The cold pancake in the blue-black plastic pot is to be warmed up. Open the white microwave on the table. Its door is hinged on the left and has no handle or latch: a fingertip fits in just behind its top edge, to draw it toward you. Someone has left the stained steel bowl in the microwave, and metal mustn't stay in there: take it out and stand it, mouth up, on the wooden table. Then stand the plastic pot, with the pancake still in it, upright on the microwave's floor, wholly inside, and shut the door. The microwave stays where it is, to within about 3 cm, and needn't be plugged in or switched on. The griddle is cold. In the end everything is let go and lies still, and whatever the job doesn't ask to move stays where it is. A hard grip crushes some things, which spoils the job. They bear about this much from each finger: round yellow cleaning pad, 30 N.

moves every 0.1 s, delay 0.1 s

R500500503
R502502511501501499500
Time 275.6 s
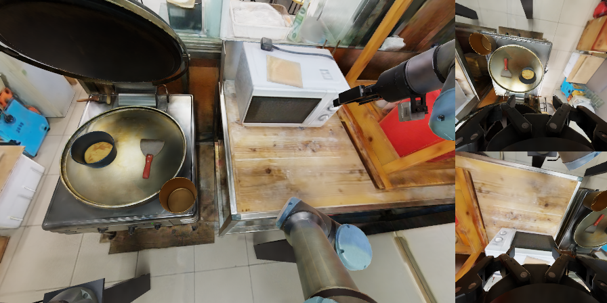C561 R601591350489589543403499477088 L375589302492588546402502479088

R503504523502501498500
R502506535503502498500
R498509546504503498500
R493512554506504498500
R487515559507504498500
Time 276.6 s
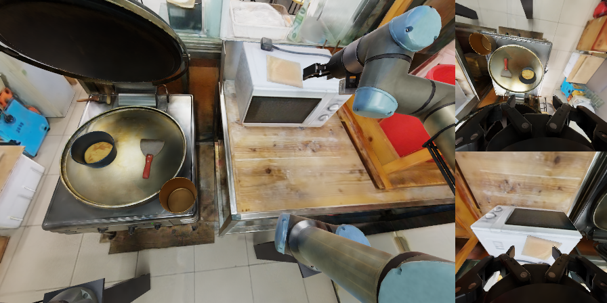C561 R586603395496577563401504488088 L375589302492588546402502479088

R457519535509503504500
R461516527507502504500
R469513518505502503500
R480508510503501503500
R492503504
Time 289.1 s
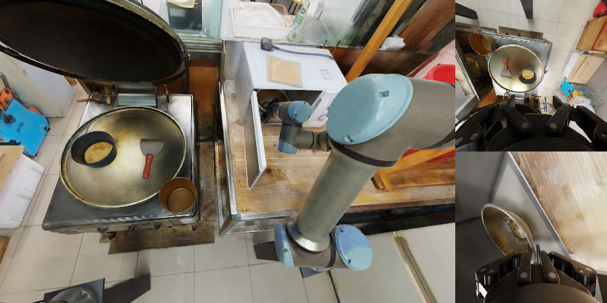C561 R569673413485573566452553431011 L375589302492588546402502479088

R500501500500500500490
R500501500500500500490
R500501500500500500490
R500490499504500497490
R500479499509501493490
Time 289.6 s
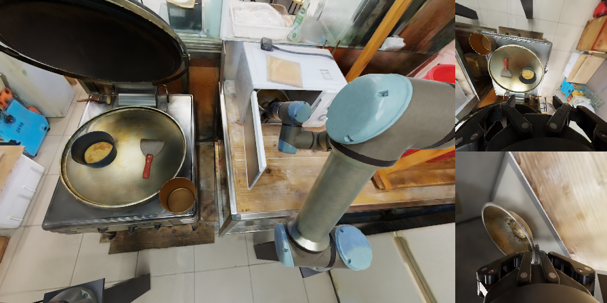C561 R569673413486573567452554431010 L375589302492588546402502479088

R500469483509503493490
R500467469506505496492
R500466455502506499492
R500467453501506500492
R500467451500507500492
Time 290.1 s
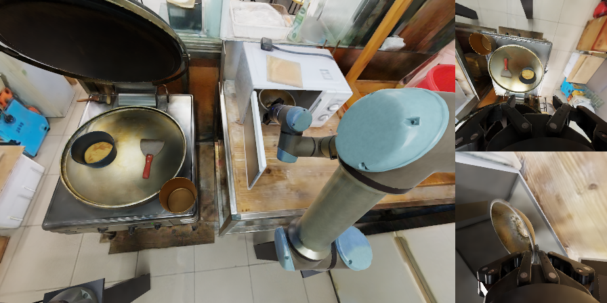C561 R569659400495568574451563439009 L375589302492588546402502479088

R500467451500507500492
R500467451500507500492
R500468450501507500492
R500468450501507500492
R499468450500507500492
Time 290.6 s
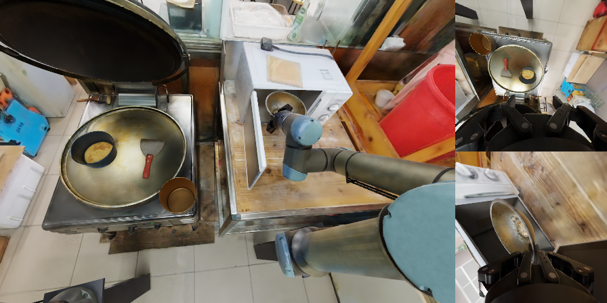C561 R569645377504567574445563445009 L375589302492588546402502479088

R500467451500507501492
R500467451500507501492
R500468451501507500492
R500468450500507500492
R500468450500507500492
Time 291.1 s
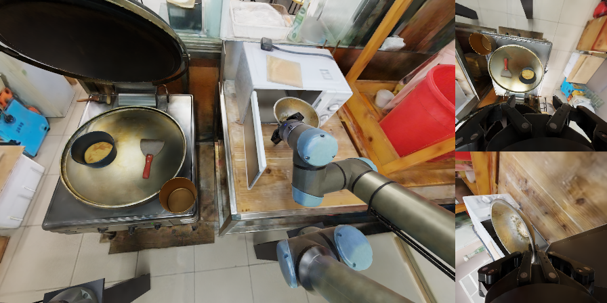C561 R568629352513568572439563452009 L375589302492588546402502479088

R501467451500507500492
R500478469501504500492
R500490487
hold
hold
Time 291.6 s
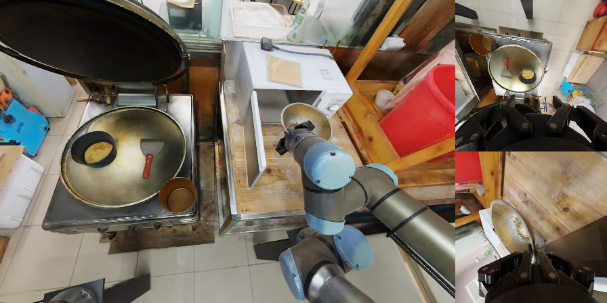C561 R568622342516567572436563455009 L375589302492588546402502479088

hold
R504502504500502500492
R513507514499508500492
R528516527498516501492
R543524540498525502492
R559533547498531502492
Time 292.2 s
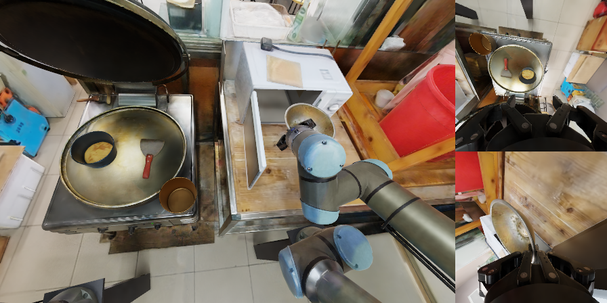C561 R580629352530569565427561469009 L375589302492588546402502479088

R573541549498536502492
R586548544498539501492
R595555537499541500492
R600560526500541499492
R601562514501540499492
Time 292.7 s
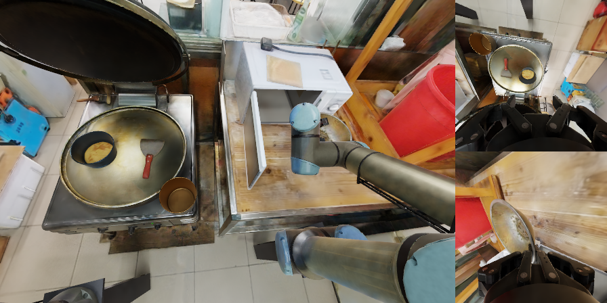C561 R616650368560571538421560512009 L375589302492588546402502479088

R596561502501537498492
R585557492501533497492
R571549487500527497492
R553538486500521497492
R533523490500513498492
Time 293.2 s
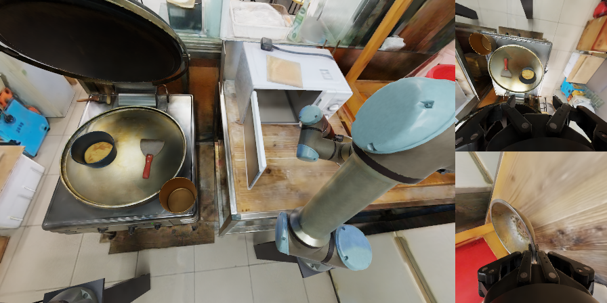C561 R653674365573568505438563548009 L375589302492588546402502479088

R514510495501506499492
R504502499
hold
hold
hold
